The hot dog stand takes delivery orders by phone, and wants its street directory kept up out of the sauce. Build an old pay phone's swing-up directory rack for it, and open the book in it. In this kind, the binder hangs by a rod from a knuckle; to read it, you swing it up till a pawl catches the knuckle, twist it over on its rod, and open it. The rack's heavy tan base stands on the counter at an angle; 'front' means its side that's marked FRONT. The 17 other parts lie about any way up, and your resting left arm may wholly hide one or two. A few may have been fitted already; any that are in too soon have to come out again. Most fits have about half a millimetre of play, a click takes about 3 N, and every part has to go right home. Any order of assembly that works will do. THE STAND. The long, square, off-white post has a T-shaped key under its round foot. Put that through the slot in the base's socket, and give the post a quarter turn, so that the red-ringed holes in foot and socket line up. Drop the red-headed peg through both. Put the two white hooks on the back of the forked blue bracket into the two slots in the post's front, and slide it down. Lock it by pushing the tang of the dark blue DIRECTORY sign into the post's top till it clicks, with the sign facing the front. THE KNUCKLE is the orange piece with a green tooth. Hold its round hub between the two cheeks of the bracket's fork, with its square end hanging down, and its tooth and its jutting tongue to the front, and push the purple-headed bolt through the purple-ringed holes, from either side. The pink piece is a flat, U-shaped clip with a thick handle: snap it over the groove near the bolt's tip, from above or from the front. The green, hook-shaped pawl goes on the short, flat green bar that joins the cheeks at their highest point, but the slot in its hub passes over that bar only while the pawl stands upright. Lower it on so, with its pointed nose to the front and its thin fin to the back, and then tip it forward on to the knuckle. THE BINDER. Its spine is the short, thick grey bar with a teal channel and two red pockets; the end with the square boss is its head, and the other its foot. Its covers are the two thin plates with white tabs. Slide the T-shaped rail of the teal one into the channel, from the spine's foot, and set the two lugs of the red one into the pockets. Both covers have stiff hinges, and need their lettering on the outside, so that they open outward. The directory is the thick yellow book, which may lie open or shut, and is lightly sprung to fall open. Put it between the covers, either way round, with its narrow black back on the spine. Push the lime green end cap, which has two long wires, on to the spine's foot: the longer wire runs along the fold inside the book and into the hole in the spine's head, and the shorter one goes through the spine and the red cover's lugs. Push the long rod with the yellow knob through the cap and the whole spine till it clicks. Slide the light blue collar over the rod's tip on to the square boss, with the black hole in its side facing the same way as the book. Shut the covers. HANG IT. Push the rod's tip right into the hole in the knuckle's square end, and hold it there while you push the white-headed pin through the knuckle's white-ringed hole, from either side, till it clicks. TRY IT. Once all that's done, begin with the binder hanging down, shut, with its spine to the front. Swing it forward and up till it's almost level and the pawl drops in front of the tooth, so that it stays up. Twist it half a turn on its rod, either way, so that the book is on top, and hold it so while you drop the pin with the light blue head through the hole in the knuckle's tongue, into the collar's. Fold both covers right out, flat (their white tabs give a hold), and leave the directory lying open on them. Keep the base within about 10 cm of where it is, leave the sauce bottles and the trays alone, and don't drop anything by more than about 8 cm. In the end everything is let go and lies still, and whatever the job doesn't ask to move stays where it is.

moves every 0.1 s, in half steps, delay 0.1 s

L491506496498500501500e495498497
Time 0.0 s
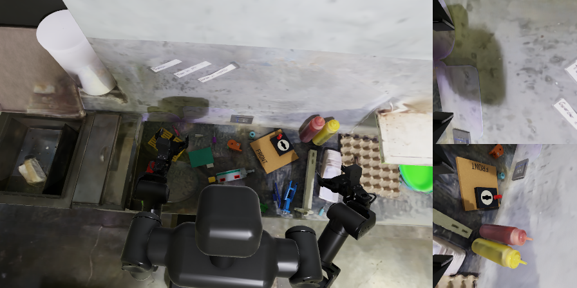C570 R624769320479560577596498527108e588760215 L460763363522524594597502477107e435764227

L467520482493500504500e477492484
L437536464485500511500e450480469
L406546445479502518500e424466457
L391544431474506523500e407450449
L382538418471508526500e396432446
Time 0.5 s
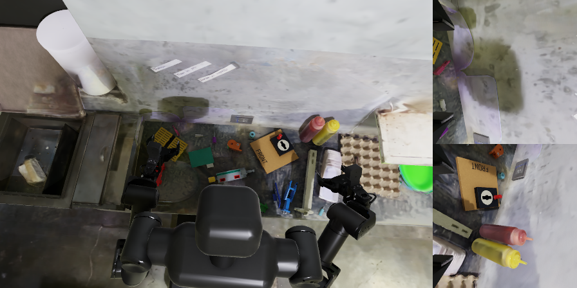C570 R624769320479560577596498527108e588760215 L447771355522537590597505474107e425758221

L390520412471512528500e388414451
L407506408466518531500e384396460
L431490409466524531500e386384479
L459480416466530531500e396378496
L483480418464534530500e406378514
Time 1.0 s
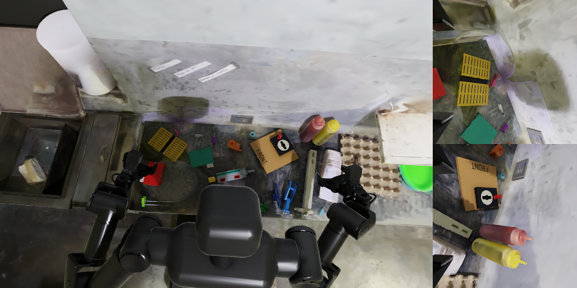C570 R624769320479560577596498527108e588760215 L426774332523566571588516456107e398736213

L509478422465536527500e420382532
L525482424466538523500e434392544
L534486428469538519500e448406553
L537492433471536518500e460422556
L535496441474530514500e471440553
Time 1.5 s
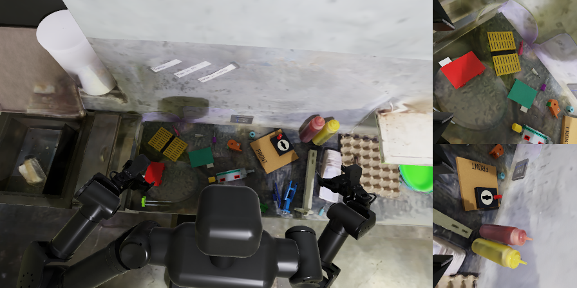C570 R624769320479560577596498527108e588760215 L430770312526588539566513426107e381710220

L527496455481524510500e481460543
L514496475490514506500e490476522
L507500489497506503500e496490509
hold
hold
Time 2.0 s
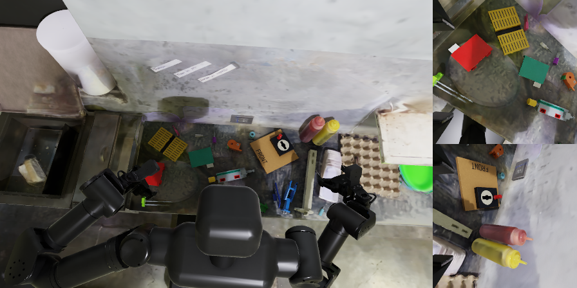C570 R624769320479560577596498527108e588760215 L435770304525593525555507417107e377702228

hold
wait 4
Re500500498
R502498500e505498497
R503496503502502499500e508494494
R507492504e513492489
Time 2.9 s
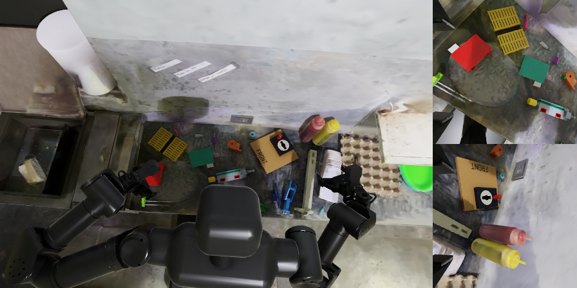C570 R625769321479560578596498527108e589759214 L435770304525594525555507417107e377702228

R507490504502502499500e520488486
R509486504505502497500e523486483
R507488504503502497500e524482479
R507486506502504499500e530478478
R504484507502504499500e532476479
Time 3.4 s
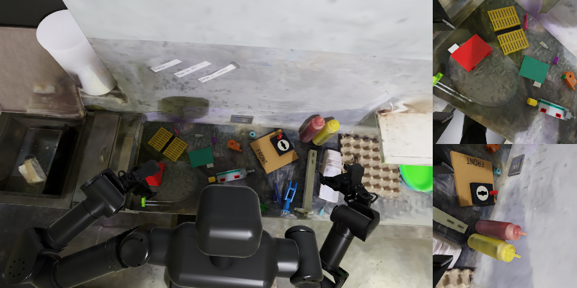C570 R626766323482557580597496525108e594756210 L435770304525594525555507417107e377702228

R503484505502504499500e532472477
R501484506e535470475
R499488506500504500500e539466476
R495488505e539462476
R487492501498504501500e541458477
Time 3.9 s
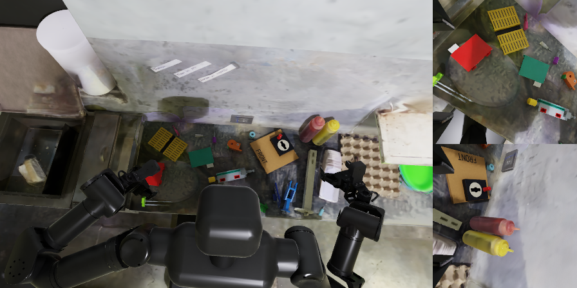C570 R626762325485555582598496520108e603748205 L435770304525594525555507417107e377702228

R485494501496504501500e542456481
R480498499491504502500e543454486
R474502498491504502500e542452488
R470504495489502502500e542450489
R466510488485502503500e541448493
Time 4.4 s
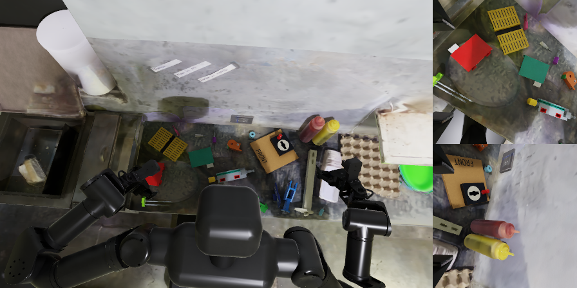C570 R621761325488559580599499516108e613737201 L435770304525594525555507417107e377702228

R463512485483502502500e539448499
R460516480481502502500e537448501
R457520475479500501500e536448505
R454522468477500501500e535448508
R454524462475500500500e533448510
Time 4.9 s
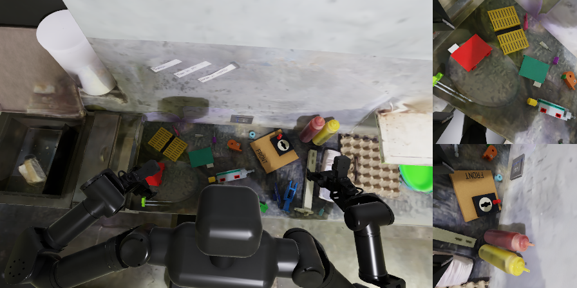C570 R611764321488570570599504513108e623725202 L435770304525594525555507417107e377702228

R453524458476498498500e530450513
R454524454474496498500e529454517
R453522449474496498500e526456521
R457518447474496496500e523458524
R458516443472494495500e523462526
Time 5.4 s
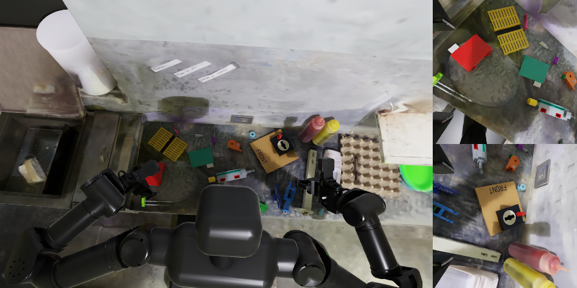C570 R600770310489584553599505512108e630713206 L435770304525594525555507417107e377702228

R460514443472492495500e520464529
R464510446474492496500e518468527
R470508445477492494500e514472526
R473506448479492495500e513474524
R475504451479492495500e511478523
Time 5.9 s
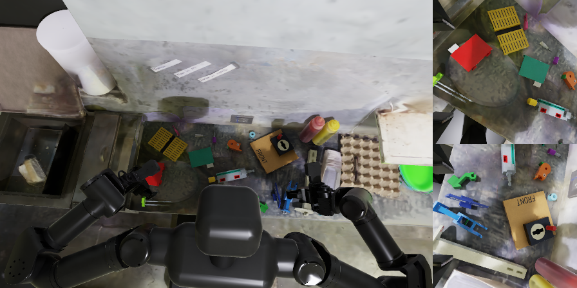C570 R591772296490594532599505517108e634705213 L435770304525594525555507417107e377702228

R480502456481492495500e508482525
R483500461484492496500e507484520
R486498466486494497500e506486516
R488498472488496497500e505490515
R492500482492496498500e503494511
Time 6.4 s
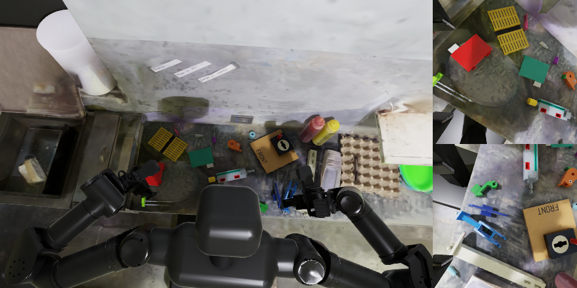C570 R587772286492598517598504521108e636701217 L435770304525594525555507417107e377702228

R495500488e502496507
R498500493e501498504
hold
hold
hold
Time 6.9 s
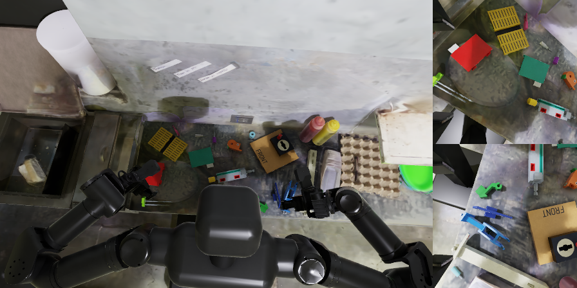C570 R586772284493599515597504522108e637700218 L435770304525594525555507417107e377702228

hold
R498500501e501498504
R501504506e501502504
R503508515503504503500e500506500
R506512526507506504500e497512495
R509516533509508504500e497516495
R509520541511510507500e497520497
